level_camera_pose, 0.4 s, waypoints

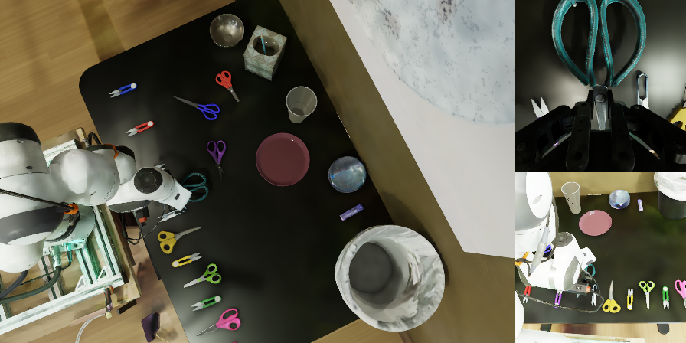R -296 1373 109, -2 100 -1, 23 0 -97, 20. Camera 1414, -1 99 13, 100 1 0
R426843277498600499523500403020

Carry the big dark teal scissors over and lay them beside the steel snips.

R416846278500600500537499407000
